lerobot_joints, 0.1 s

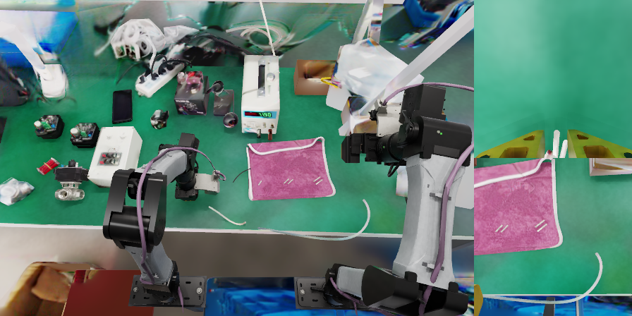R joints -13 78 98 -84 -6 -11, 277 -275 308, 46 0 -89, -1 -100 -1, 94. L joints -7 101 58 -46 0 80, 292 194 18, 1 0 -100, -100 -5 -1, 14. Camera -86 35 887, 51 1 -86, 1 -100 0
{"right_j1.pos": -12.9, "right_j2.pos": 77.9, "right_j3.pos": 98.1, "right_j4.pos": -83.7, "right_j5.pos": -6.4, "right_j6.pos": -11.2, "right_grip.pos": 100, "left_j1.pos": -7.1, "left_j2.pos": 101.4, "left_j3.pos": 58.3, "left_j4.pos": -46.3, "left_j5.pos": 0.0, "left_j6.pos": 80.1, "left_grip.pos": 15}

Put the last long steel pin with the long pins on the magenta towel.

{"right_j1.pos": -12.9, "right_j2.pos": 77.9, "right_j3.pos": 98.1, "right_j4.pos": -83.7, "right_j5.pos": -6.4, "right_j6.pos": -11.2, "right_grip.pos": 100, "left_j1.pos": -7.6, "left_j2.pos": 103.7, "left_j3.pos": 59.0, "left_j4.pos": -46.5, "left_j5.pos": -0.4, "left_j6.pos": 78.4, "left_grip.pos": 16}
